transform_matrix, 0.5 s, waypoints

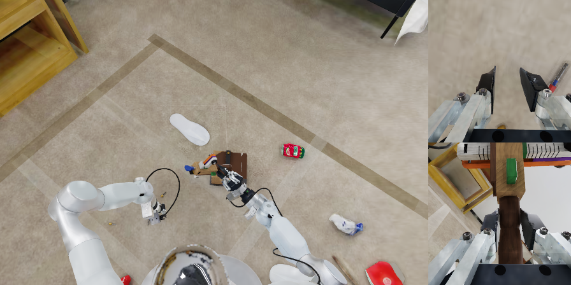R 509 -70 361, 62 73 29, 25 -53 81, 24. L 358 198 58, -17 -20 -97, -25 96 -15, 29. Camera 80 -30 1531, 43 -2 -90, -1 -100 2
right matrix: -0.740 0.248 0.625 0.509 0.434 -0.533 0.726 -0.070 0.513 0.809 0.287 0.361; gripper: 0.024
left matrix: -0.953 -0.247 -0.174 0.358 -0.212 0.958 -0.195 0.198 0.214 -0.149 -0.965 0.058; gripper: 0.029

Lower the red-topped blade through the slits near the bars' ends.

right matrix: -0.736 0.247 0.630 0.510 0.440 -0.533 0.723 -0.072 0.514 0.809 0.284 0.360; gripper: 0.000
left matrix: -0.984 0.009 -0.178 0.371 0.021 0.998 -0.065 0.239 0.177 -0.068 -0.982 0.058; gripper: 0.028
